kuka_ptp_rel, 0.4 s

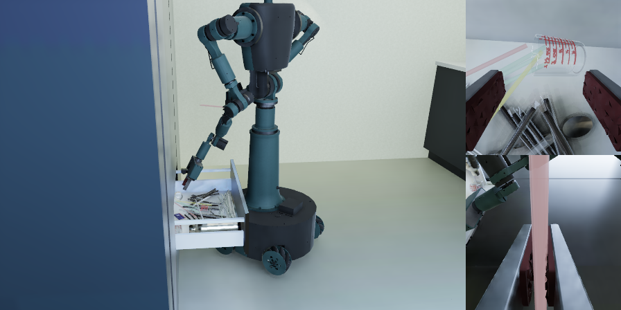R joints 123 -125 131 52 32 -109 -22, 305 2 419, -28 96 0, -1 0 100, 5. L joints -70 -107 107 -57 70 50 -106, 302 355 88, 31 38 -87, 72 -70 -5, 51. Base. Camera -980 1770 943, 54 -77 -34, -82 -57 0

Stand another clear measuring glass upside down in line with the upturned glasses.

R: GRIP(2.5)
L: PTP_REL {A1 -5.66, A2 0.94, A3 -1.69, A4 8.83, A5 -1.45, A6 -4.31, A7 -7.58}
L: GRIP(50.6)
